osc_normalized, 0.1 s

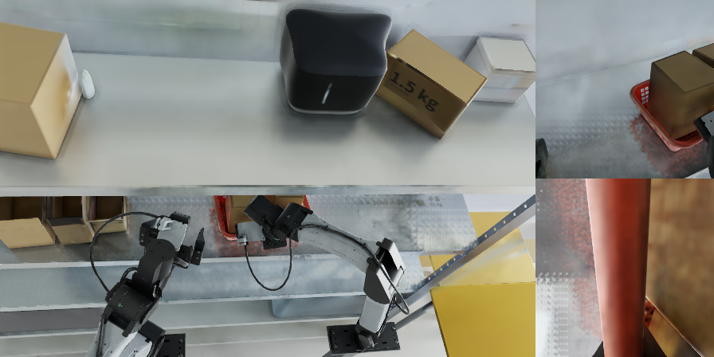R 287 -26 457, 39 2 -92, 91 14 39, 11. L 208 216 661, 88 -32 -35, -34 -94 0, 98. Camera -257 200 1647, 51 -17 -84, -9 -98 15

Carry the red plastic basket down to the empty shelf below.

[-0.004, -0.001, 0.001, -0.003, 0.007, 0.000, 1.00, 0.000, 0.000, 0.000, 0.000, 0.000, 0.000, -1.00]
